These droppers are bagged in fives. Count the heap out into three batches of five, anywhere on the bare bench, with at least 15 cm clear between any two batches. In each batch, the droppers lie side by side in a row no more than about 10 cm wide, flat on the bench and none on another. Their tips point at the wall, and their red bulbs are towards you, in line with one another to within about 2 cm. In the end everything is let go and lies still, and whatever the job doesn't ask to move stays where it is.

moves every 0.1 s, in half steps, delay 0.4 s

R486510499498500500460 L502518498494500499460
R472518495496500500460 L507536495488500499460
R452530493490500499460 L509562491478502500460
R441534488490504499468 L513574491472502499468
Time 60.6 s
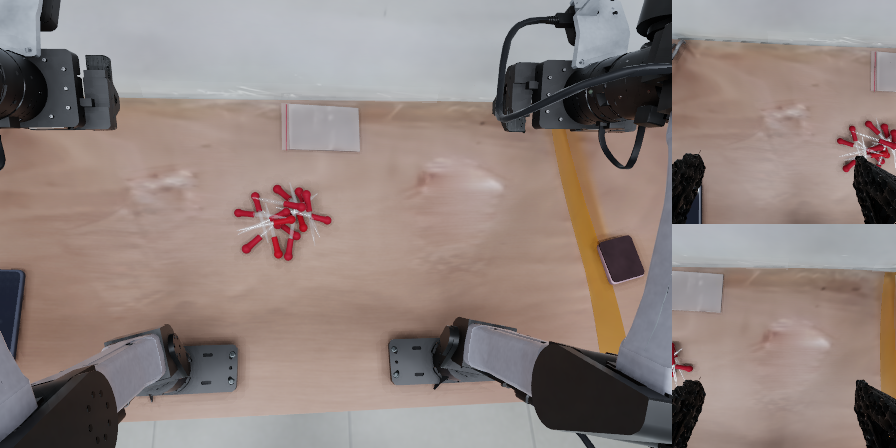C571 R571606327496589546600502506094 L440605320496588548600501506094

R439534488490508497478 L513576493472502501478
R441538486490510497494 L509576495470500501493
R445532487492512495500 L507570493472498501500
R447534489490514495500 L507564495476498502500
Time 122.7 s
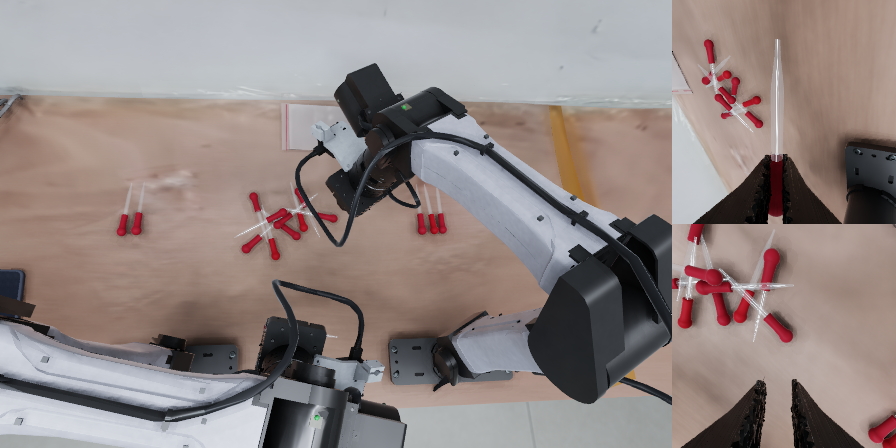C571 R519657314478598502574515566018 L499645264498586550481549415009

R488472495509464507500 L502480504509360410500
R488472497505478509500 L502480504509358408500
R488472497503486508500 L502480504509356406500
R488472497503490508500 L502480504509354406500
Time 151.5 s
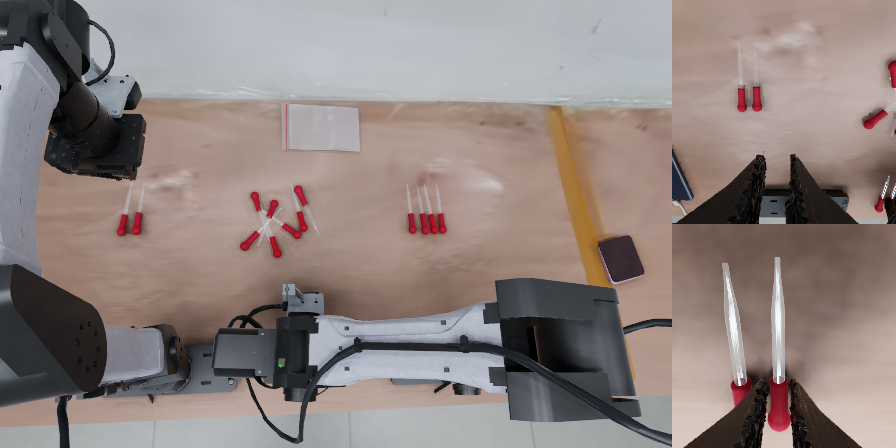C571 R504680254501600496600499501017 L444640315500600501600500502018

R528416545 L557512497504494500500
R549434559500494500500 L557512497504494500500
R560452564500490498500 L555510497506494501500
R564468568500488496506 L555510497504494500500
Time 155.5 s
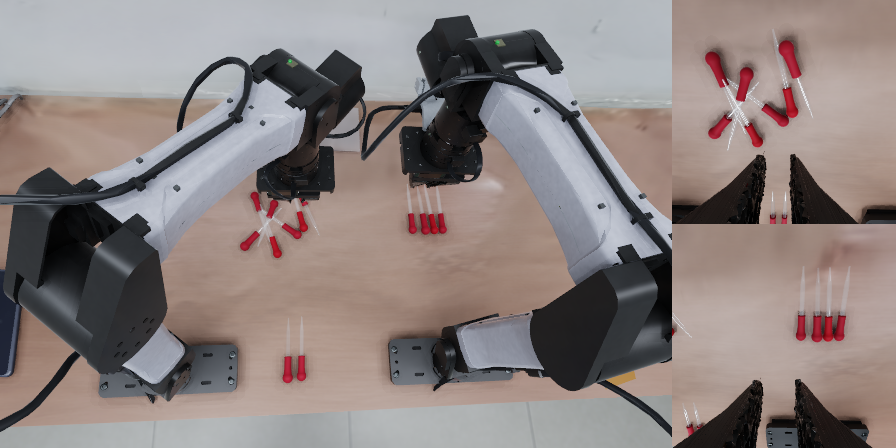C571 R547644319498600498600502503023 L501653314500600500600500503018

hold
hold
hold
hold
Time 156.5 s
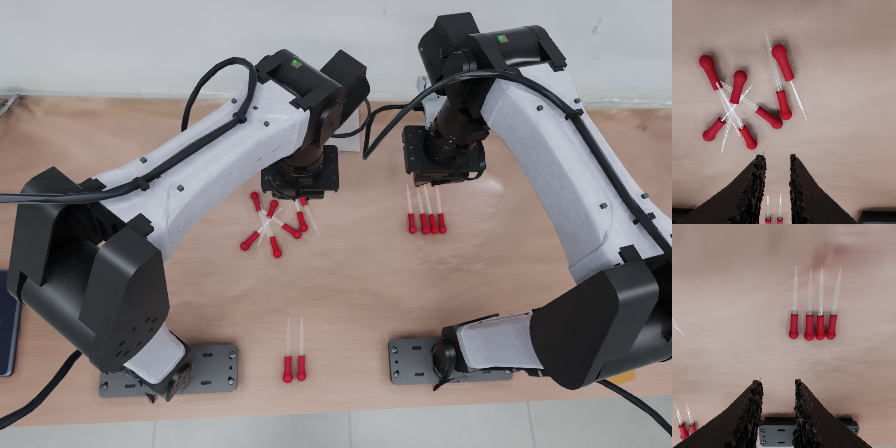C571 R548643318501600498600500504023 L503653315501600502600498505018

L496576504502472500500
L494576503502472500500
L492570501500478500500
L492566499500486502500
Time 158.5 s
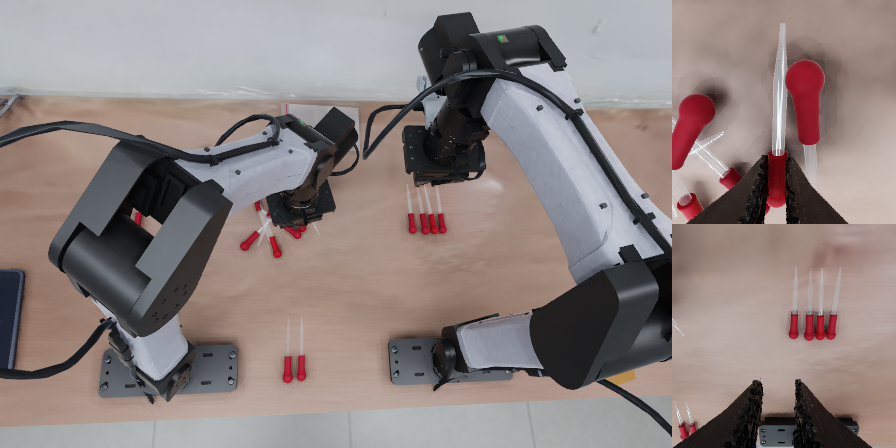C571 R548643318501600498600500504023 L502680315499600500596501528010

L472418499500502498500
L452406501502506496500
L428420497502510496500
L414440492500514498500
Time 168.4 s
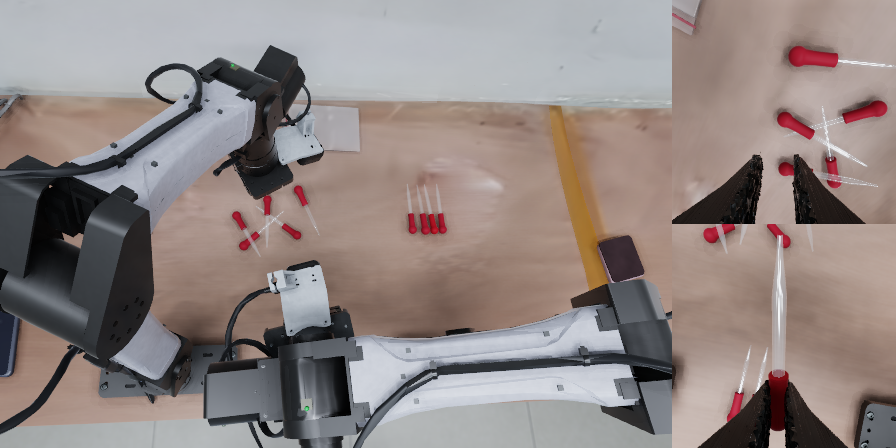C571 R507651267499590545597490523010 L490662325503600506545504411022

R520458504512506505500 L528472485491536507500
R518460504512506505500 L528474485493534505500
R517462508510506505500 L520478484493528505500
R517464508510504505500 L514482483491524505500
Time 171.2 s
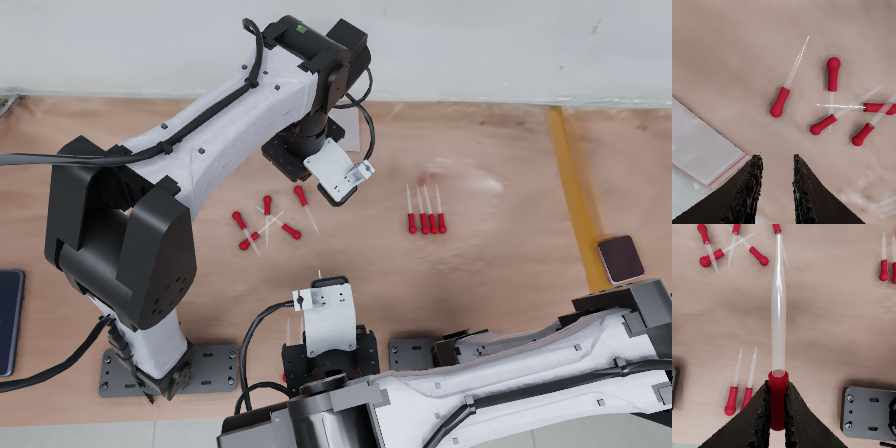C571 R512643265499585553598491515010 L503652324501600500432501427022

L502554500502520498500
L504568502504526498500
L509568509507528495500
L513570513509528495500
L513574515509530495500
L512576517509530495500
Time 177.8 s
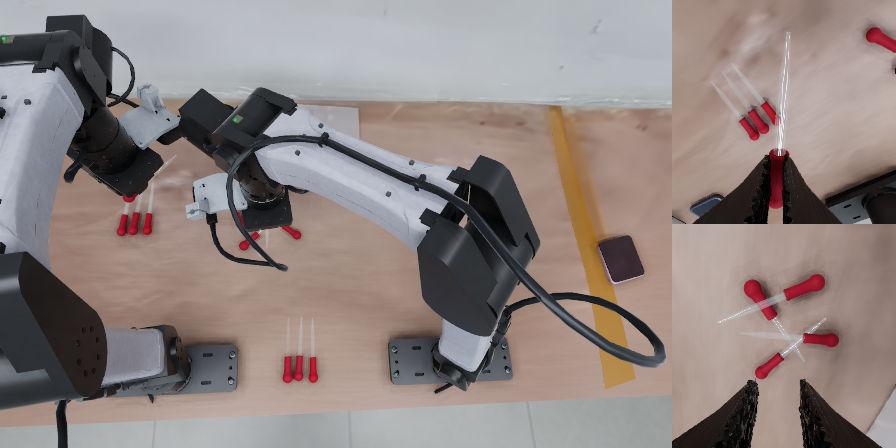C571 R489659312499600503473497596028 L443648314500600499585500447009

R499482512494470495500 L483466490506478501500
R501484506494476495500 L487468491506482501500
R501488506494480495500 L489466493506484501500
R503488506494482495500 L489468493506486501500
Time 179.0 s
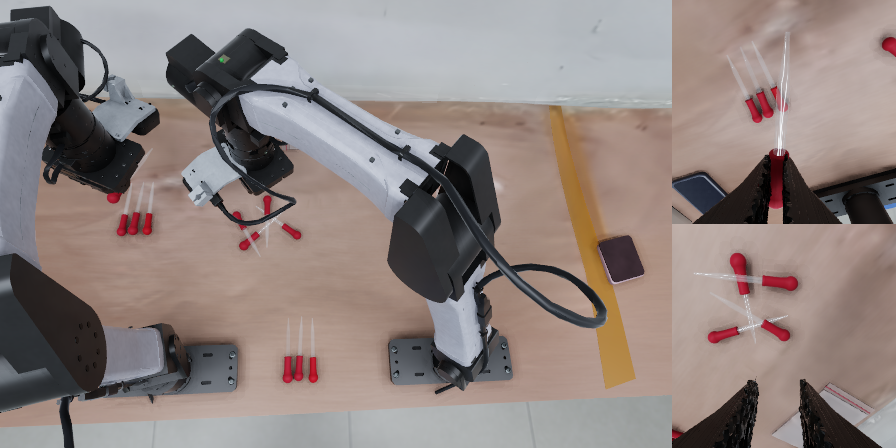C571 R487653320500600502429498570028 L439646313500600499596500474009

R503498494496492498500 L494474495506482501500
R505498494496496498500 L494474495506486501500
R503498494 L496476496506490501500
R502498496 L498482496504496500500
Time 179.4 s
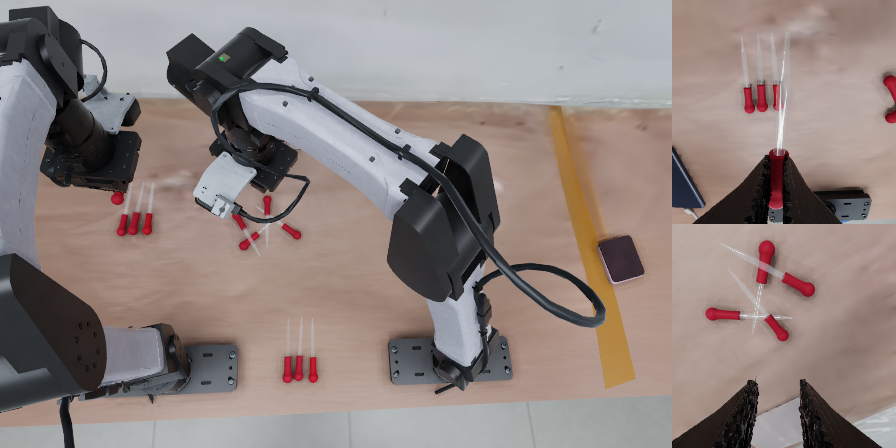C571 R487653320500600502414499551028 L439646313500600499600500497009

L500490496
hold
hold
hold
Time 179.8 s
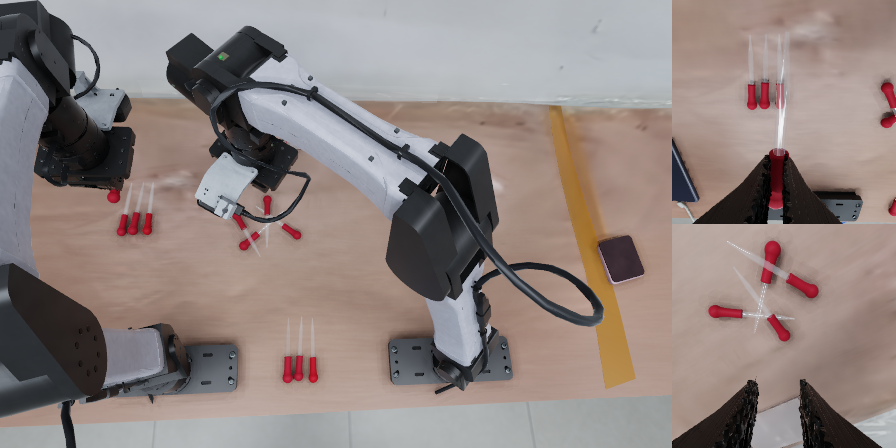C571 R487653319501600501413501549028 L439642312499600501600501503009

hold
R500514500500494500500 L502522502502500500500
R500530500500486502500 L502542502
R500548502502480502500 L508568503502498500500
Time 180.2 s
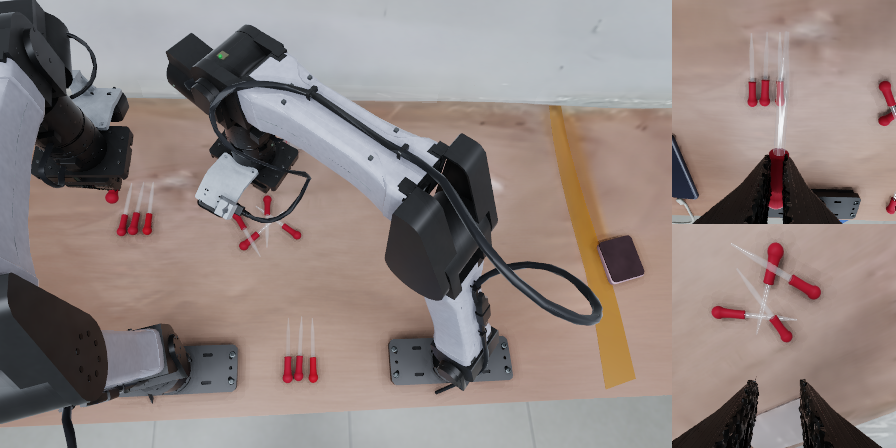C571 R487653319501600500413501549028 L439642312499600501600501503009

R500562504504476504500 L511584507504496500500
R493560509507474507500 L513588515508496503500
R487556515509472511500 L512588521512494503500
R484558517509472511500 L514586525514496503500
R485566515507472509500 L513586527516498504500
R487570511505478507500 L509586529516498504500
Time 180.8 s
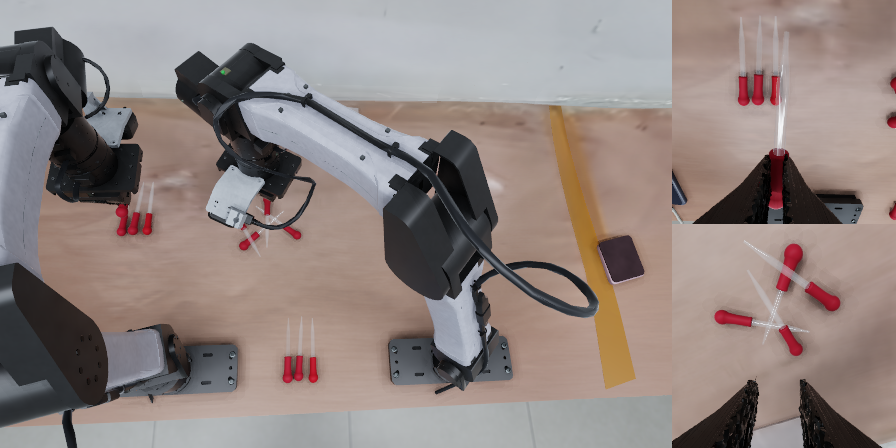C571 R490662317504600497409505541028 L440653309501600497600500506009

R489574509504486504500 L507588529514498503500
R491554507504492502500 L503580528512498503500
R491532507504496504500 L504576524508500503500
R491514507504496504500 L504556520
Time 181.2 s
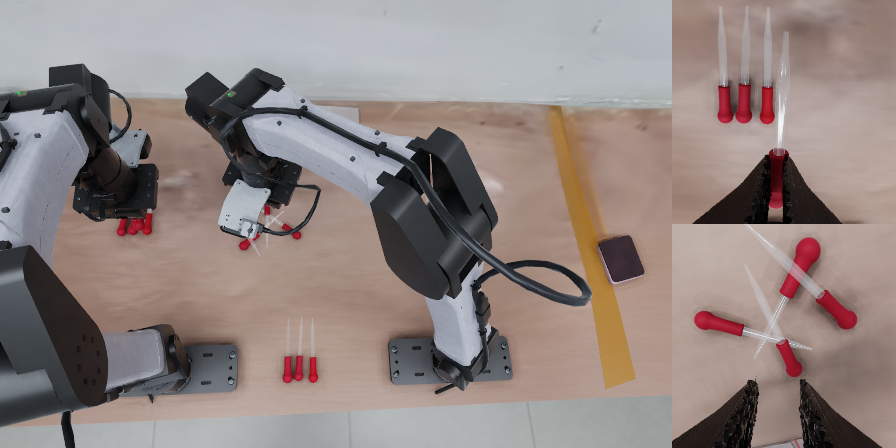C571 R489670318503600498404503529028 L441665309500600499600500508009

R494508503 L505538515
R496510502 L507528511
R498510502 L508526505
R498516502 L508526501
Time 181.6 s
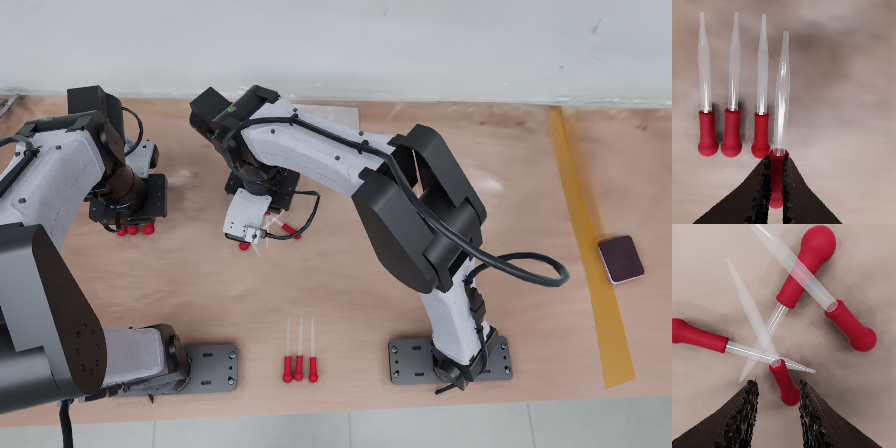C571 R489676319502600498404503527028 L441673311500600503599500510009

R498522500 L508524499
R498526502 L506528501
R498528500 L502526502
R500522500500500500478 L498524504
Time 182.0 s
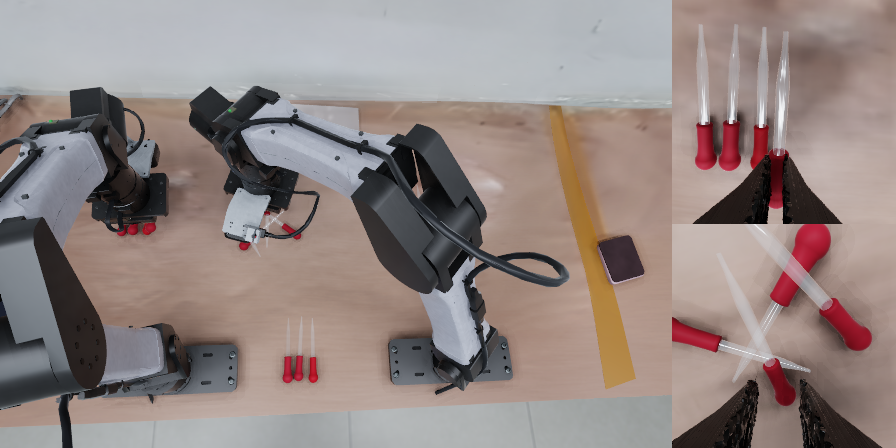C571 R488677319502600499403502526028 L441674312499600505600500510009

R498514500502500500478 L498522504
R504500496500500498490 L498516504500500502509
R511486495 L498512502500500502509
R513464489 L498496502500500502506
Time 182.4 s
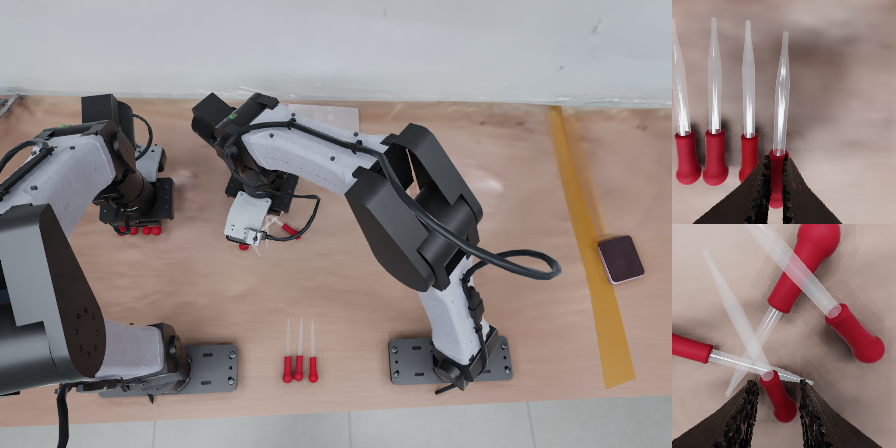C571 R487680320500600499403500526017 L442678312500600503600500509009

R515442485 L498484502
R523426466507514495500 L498470502
R529410453514526497500 L499456506
R534414435522538502500 L505438507500510502500
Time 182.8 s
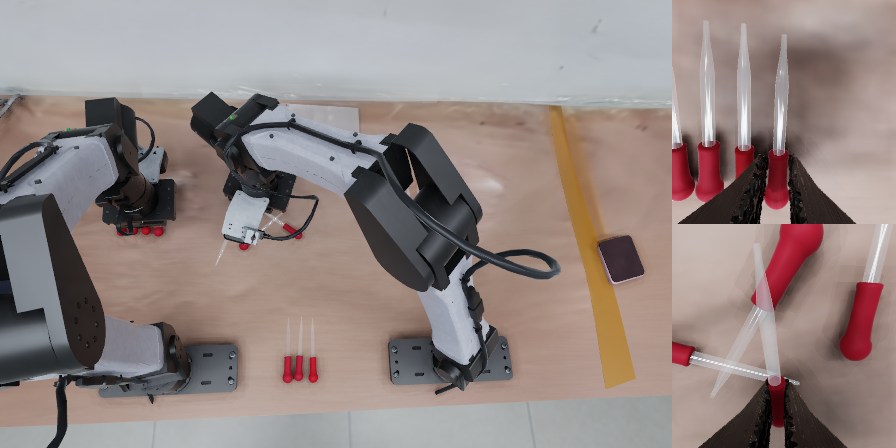C571 R487680320499600500403499526009 L442680312500600504600500509017

R537430423526544502500 L509424507500520502500
R541454424530550503500 L524424500500532502500
R534466435533554507500 L537430493498542502500
R530462443537556512500 L552448485496546502506
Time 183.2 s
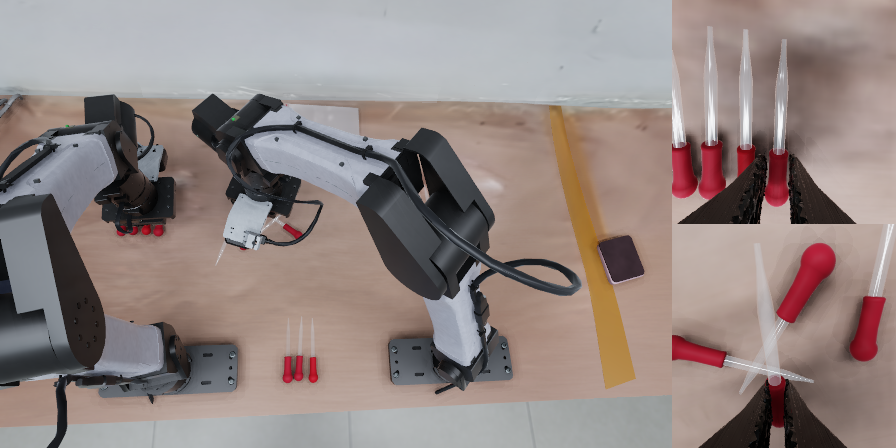C571 R490674313500600500405500532009 L442678313500600504600500509017

R523450450539558516500 L556458483494548501506
R519438454540558520500 L556460483496548502500
R520430456538560522500 L553456487498548500500
R524426458538560522500 L551450491500546500500
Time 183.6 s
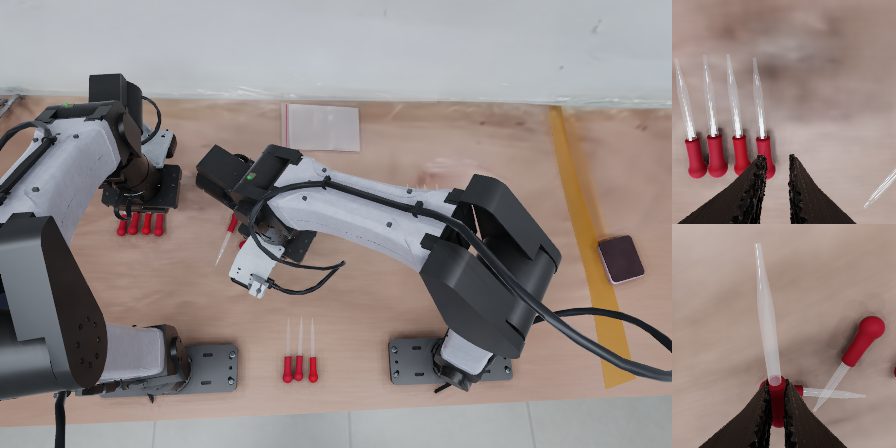C571 R498671297504600508413500549009 L448670315500600504600501493019

R532426457536560522500 L551444493500546500500
R543428454534560519500 L551440491500548500500
R551428451533560517500 L549440489500548500500
R553428453532560519500 L548440484500548500500
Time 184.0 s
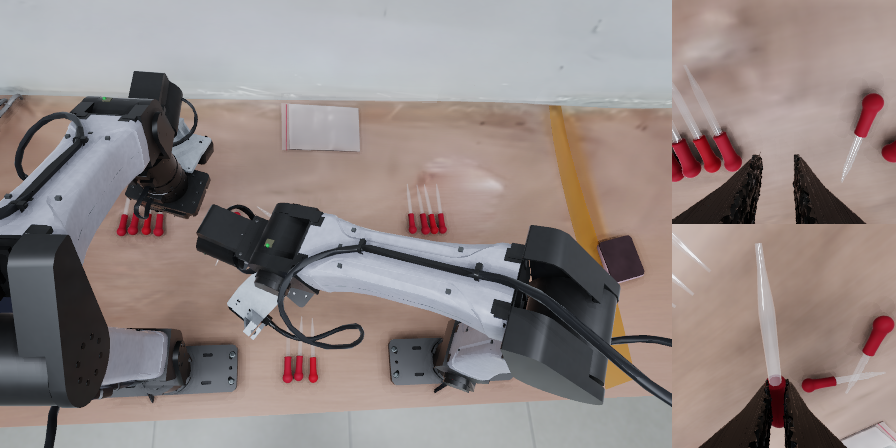C571 R500664286500598522426485566009 L458667313500600502595500470022

R552430459532558521500 L544442484498544500500
R542440480528550519500 L530450485498534500500
R535440489526544521500 L523454486498530498500
R527440493526540521500 L520460484498526498500
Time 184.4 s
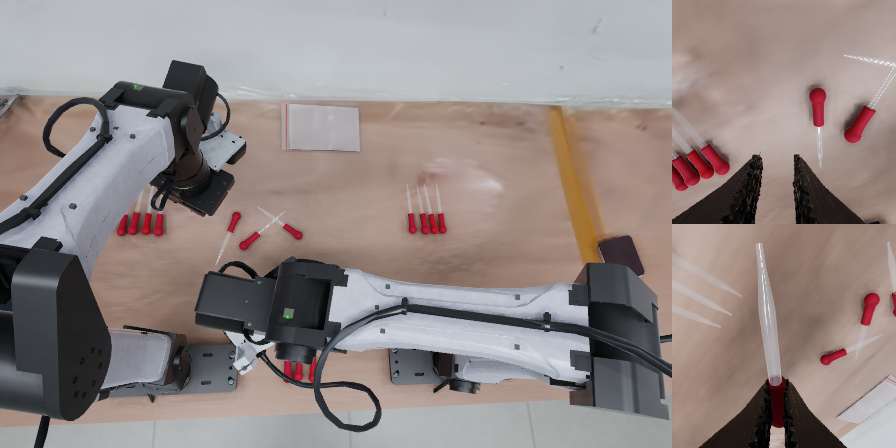C571 R503657275499594533442473577009 L467662314501600502586500449022

R519436488526534523500 L521460486498526498500
R515438491524528524500 L521462488498524498500
R514444501520526520500 L515466489498520498500
R514448505518522518500 L513470489498516498500
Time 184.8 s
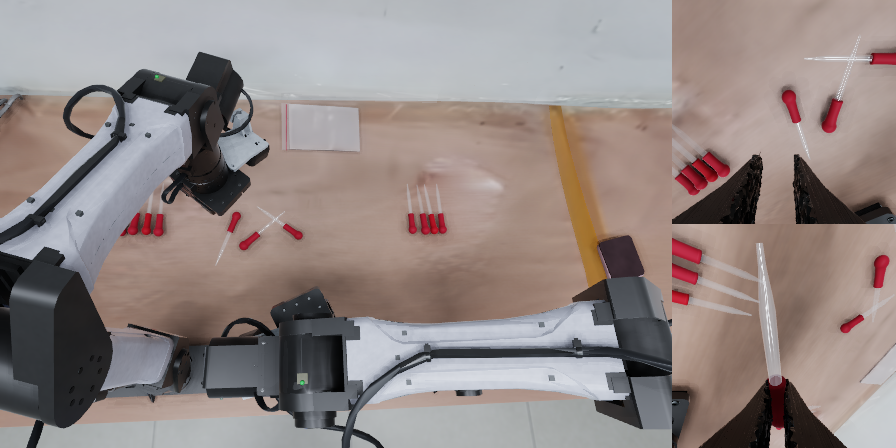C571 R509653269503591541458464583009 L472658313501600501578500437022

R510450505518518518500 L511472487498516500500
R510452503516514518500 L511472489498514500500
R510454503516512518500 L511472491498514500500
R508454505516512518500 L509474491498512500500
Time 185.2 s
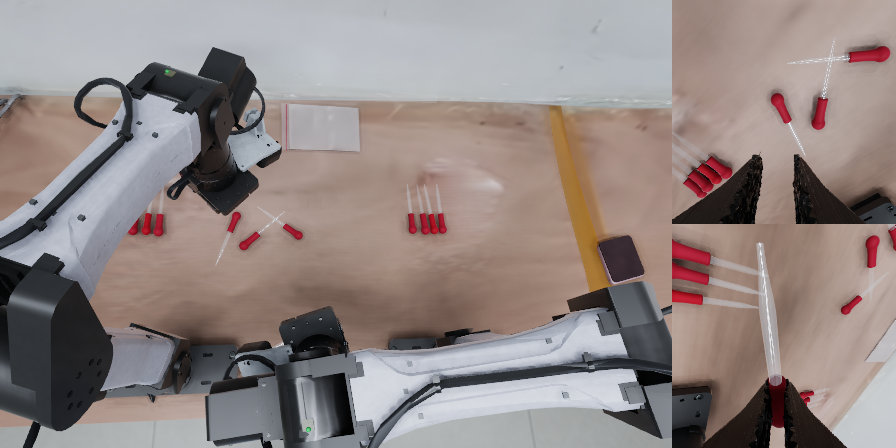C571 R510650265504589545468458585009 L475655313501600502572500431022

R505454507516512518500 L507478491496512500500
R503458510514548540500 L503480490498556500500
R501460514512586559500 L501482492498600500500
R500464516513616578500 L499484492498636500500
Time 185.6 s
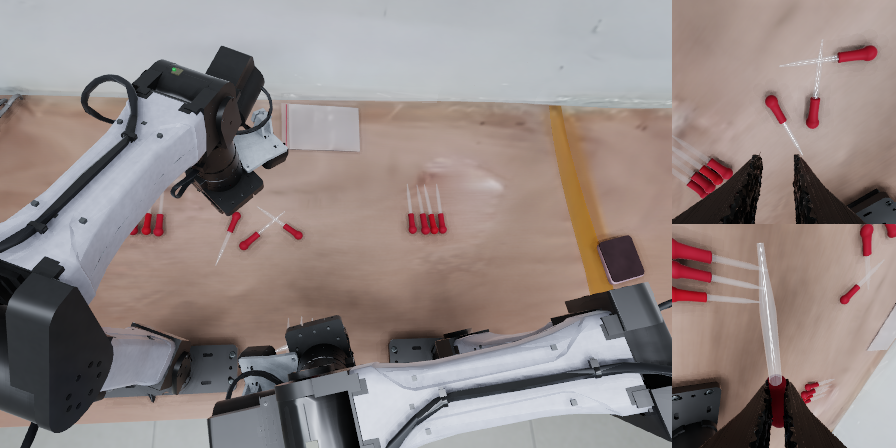C571 R512648263504588547472455585009 L477654312501600502569500428022

R498464516512632588500 L499484492498656500500
R498464516511640591500 L499484492498666500500
R498464516511644593500 L501484492498670498500
R498464516513646596500 L501484492498626500500
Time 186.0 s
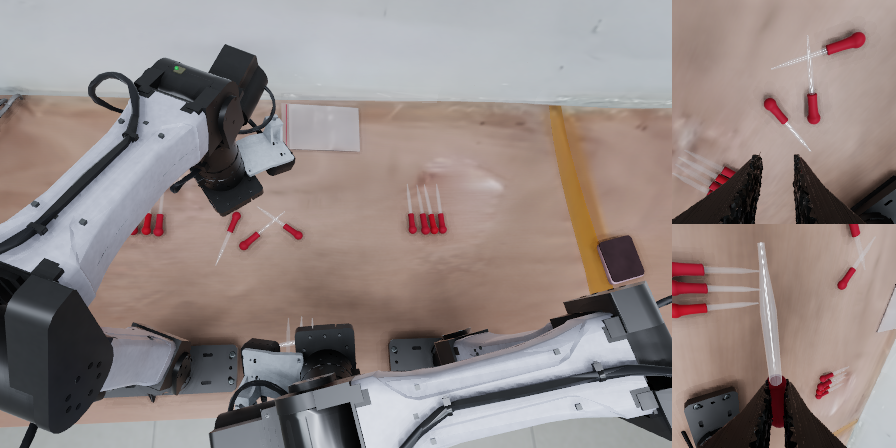C571 R512647262504588548506452587009 L477653312502600502543501410022

R498466516513648596500 L501484492498580500500
R500466516513608574500 L499484490498544500500
R498466516513568549500 L499484490496526500500
R498466516513534529500 L499484490496516500500
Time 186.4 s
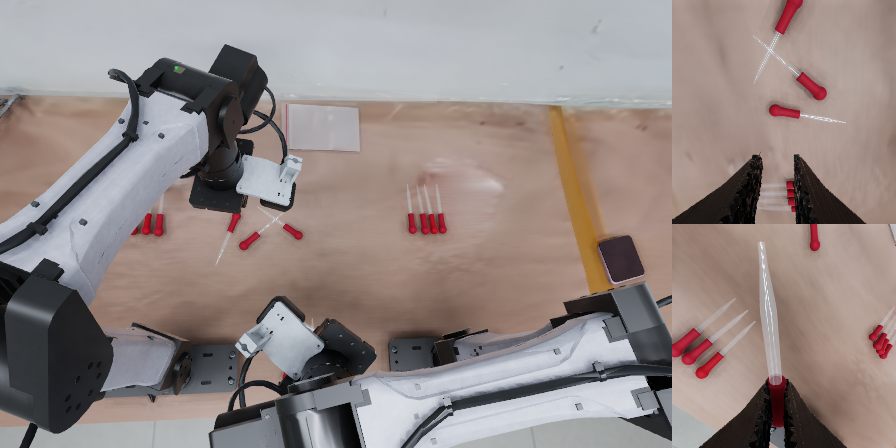C571 R512647262504588548574466558009 L477653312502600501472502404022

R500466516512518521500 L499484490496512500500
R500466516513510515500 L499486492496506500500
R500466516513506513500 L499492492
R500468516511502511500 L501496492
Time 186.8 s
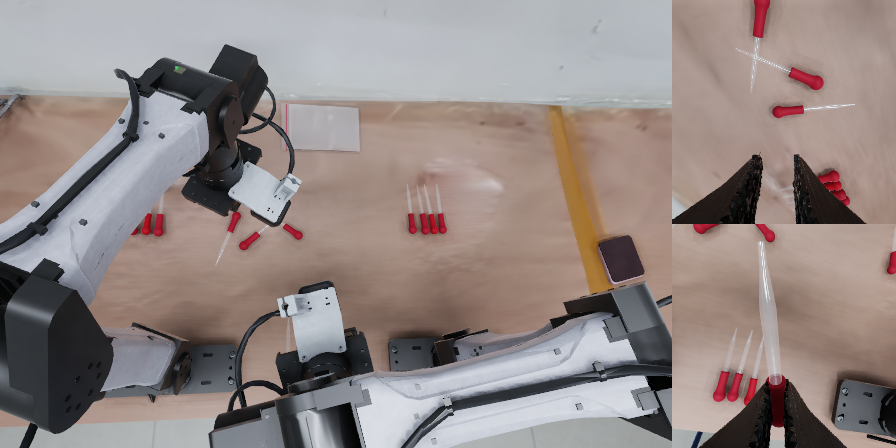C571 R512647263503588548597486520009 L477653312502600501456502410022

R503476514509500507500 L501498494
R503486510506498503500
R502494504
hold
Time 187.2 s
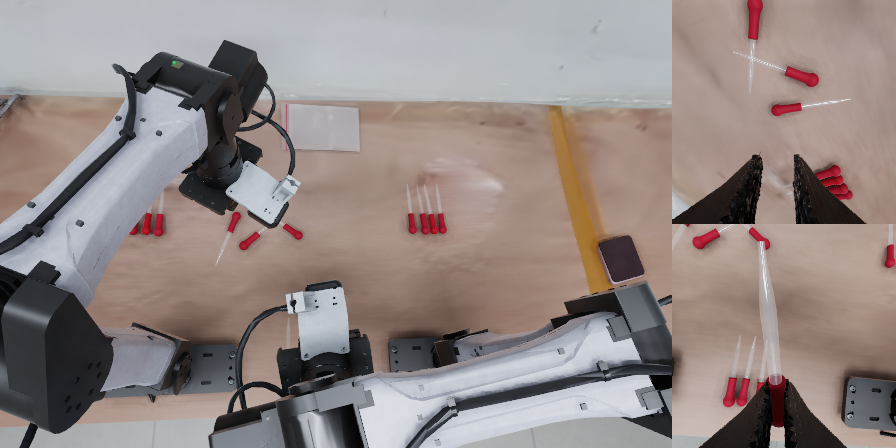C571 R511644263501587550598490515009 L477652312502600499453500412022

hold
hold
hold
hold
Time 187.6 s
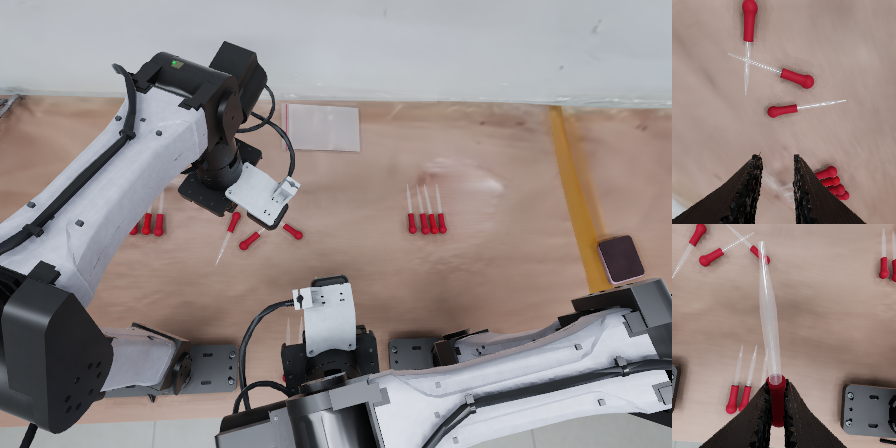C571 R512642265500585553599491515009 L477652311502600499453500412022

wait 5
L500498502502454500495
L500498502502408500495
R498502496482504500500 L500500502500372500500
R501502494466508503500 L500500502500352502500
R502522484451510503500 L504518498500374502500
R503544472443510507500 L507536495502402502500
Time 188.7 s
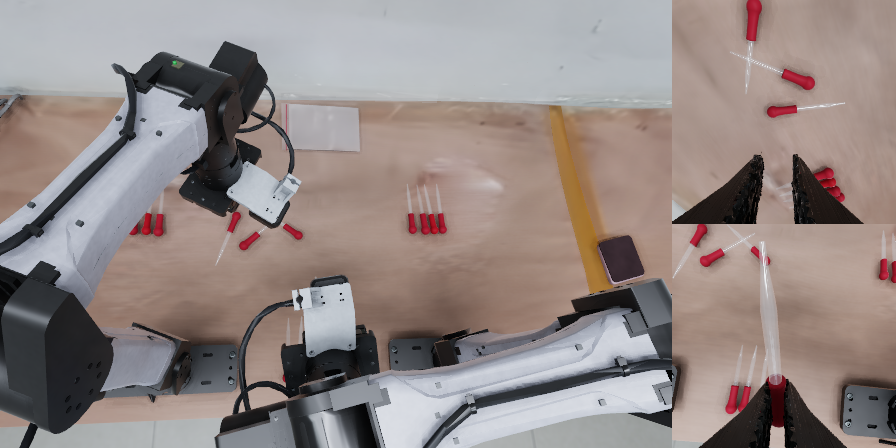C571 R512642265500585553598491515009 L477651311502600499468500405018

R500570456439508506500 L516560483502426500500
R501590450435508504500 L522576476502440500500
R495596447435510504500 L526580480506444501500
R489594449433512506500 L527578491510446499500
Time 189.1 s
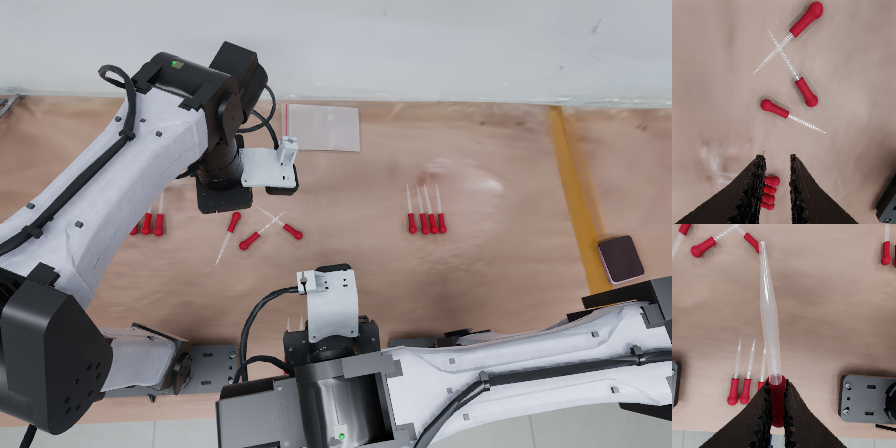C571 R513643265501592538599495511009 L478652311502600499528499404018

R483592450433512508500 L520578502512446499500
R480592452433510508500 L513576511514448499500
R478592456449510509500 L506570519512462499500
R478594458463508509500 L502568518510476501500
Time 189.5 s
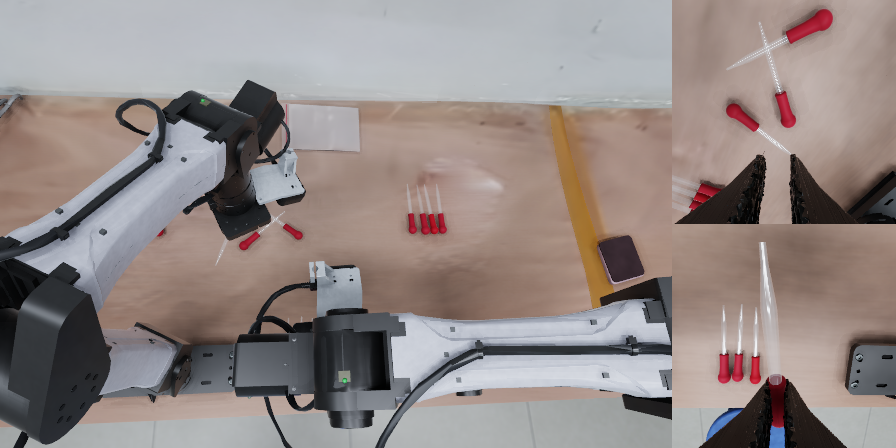C571 R516655261505599512600495506009 L481663304500600496552497415018

R479582464475506508500 L500552516506486503500
R479570472483506506500 L497540512504492502500
R480548478487506507500 L495528510504496504500
R486532481489506505500 L493526505
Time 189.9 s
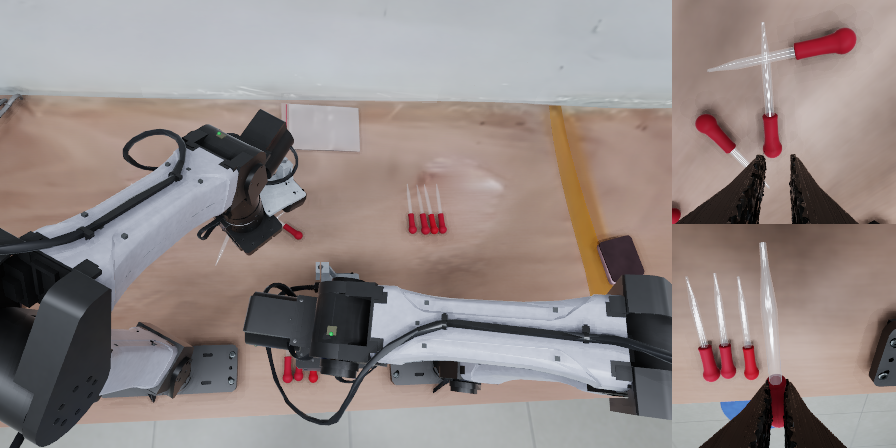C571 R516668257504599489600496500009 L483672304502600500568499426018

R492522483490506503500 L492526501
R497520486490506499500 L490526501
R501520486490506497500 L490530501
R503520486490506497500 L494530503
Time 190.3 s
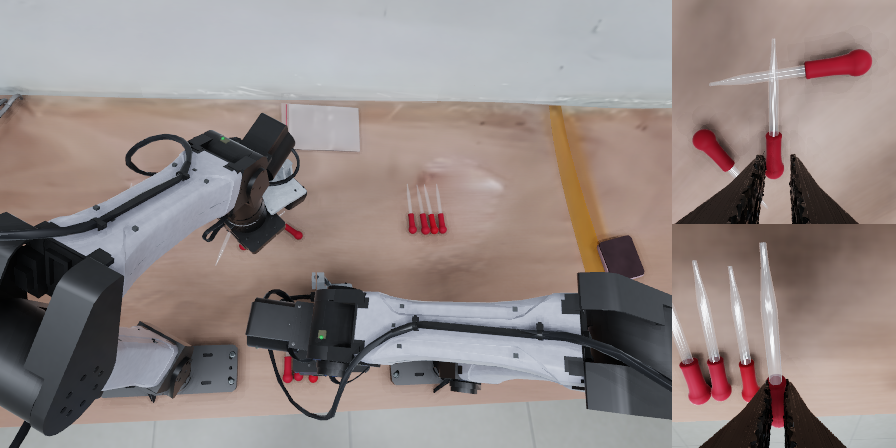C571 R514675255501599486600499501009 L484673305503600502570499428018

R503522486492506497500 L495528506
R499522488494504499500 L495528506
R497520492 L496522502502500502488
R495520493 L498514504502500500488
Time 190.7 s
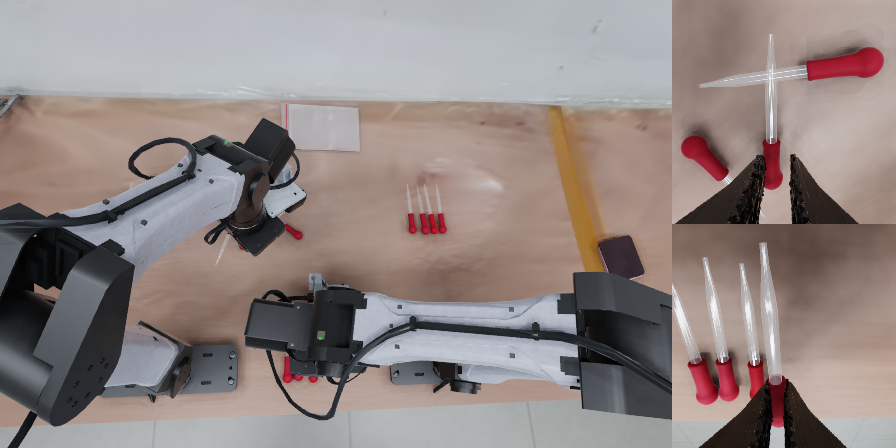C571 R514676255501599485600499500009 L483677304502600500570499429018

R496516496498502500509 L497494506502500500493
R498512498498502500509 L496480502
R498494500500500500507 L494458503
R500478502 L491436507
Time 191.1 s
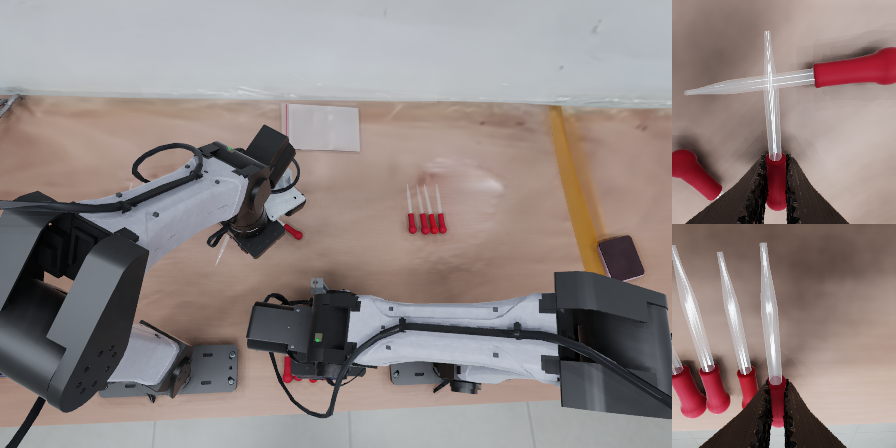C571 R514679253501598482600498498009 L483680304501600500570499429010

R499456508 L479414510504488500491
R496434516500496500500 L467402509504474500491
R490422537504486504500 L449406505500462502504
R490422557506478505500 L436414502496456504500
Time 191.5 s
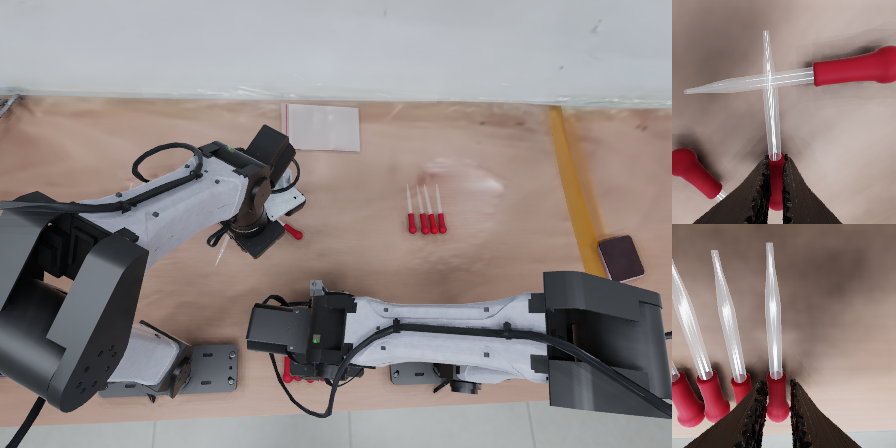C571 R514680253501598482600498498017 L483679305501600500570499429009

R495442574508470503500 L428426499494454503500
R496460582510464501500 L426432495496456502490
R496478588510458499500 L428434495496458502491
R495490592513456495500 L430434497498460502504
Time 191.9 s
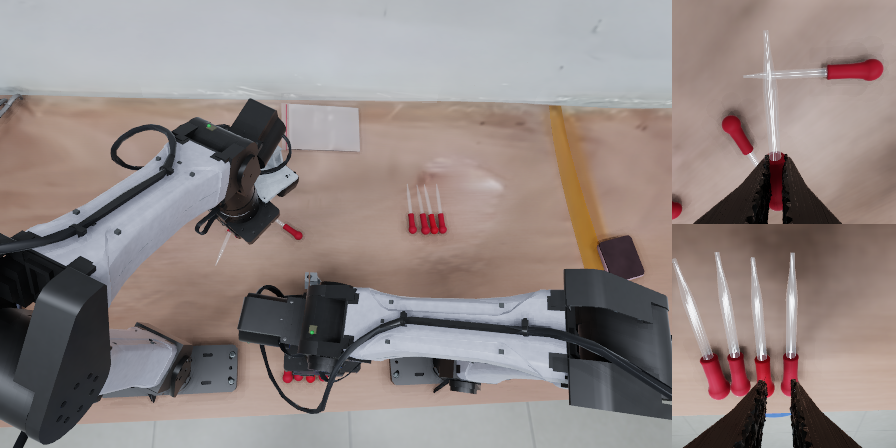C571 R510672257499598482600501499017 L479666308502600503579500439009

R491494596514456497500 L436436500500462502500
R489492595514456497500 L438438498500462500500
R487490597514456497500 L442440494500464500490
R486486599514456497500 L444440497500466500491
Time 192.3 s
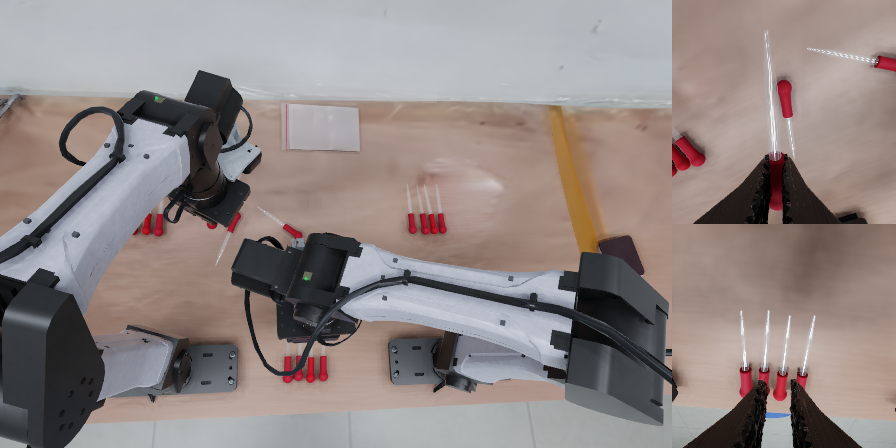C571 R507668269498599484599504512017 L469659310501600502591500458009

R489476595514456497500 L448442495500468500504
R491466594514456497500 L448446495500468500500
R494456588515456495500 L452450493498470502490
R498454580513458493500 L457454492498472502491
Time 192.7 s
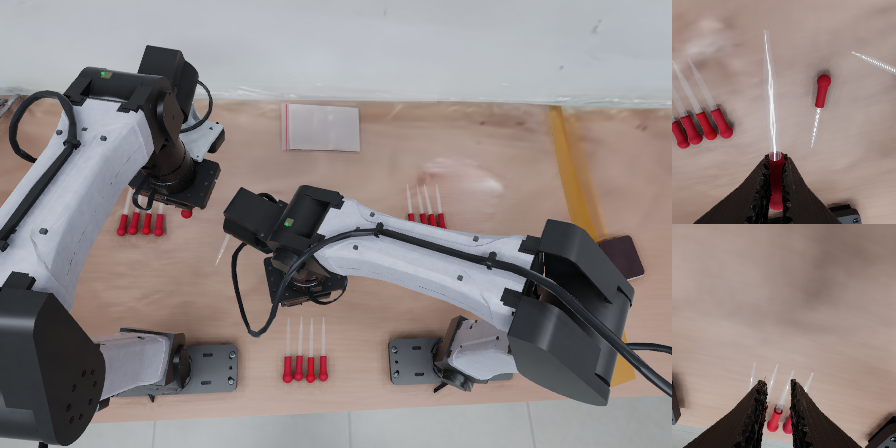C571 R503668283498599488596505528017 L460653312501600502597500476009

R507464557509466491500 L469464491496480502504
R512470547507470489500 L473472489496484500500
R514474542507474489500 L479478488494488499500
R510472543507478491500 L479480490494488499490
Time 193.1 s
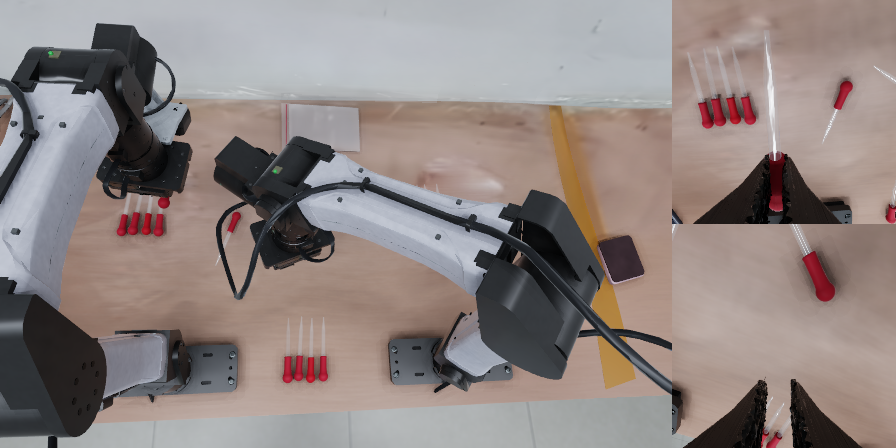C571 R498662296496600493590507544017 L453647313500600504600500491009

R510474541507480491500 L483480492496490500491
R511480535505484490500 L485482493496492500504
R513484529505486490500 L485484493496492500500
R513486527505488490500 L487484493496494500500
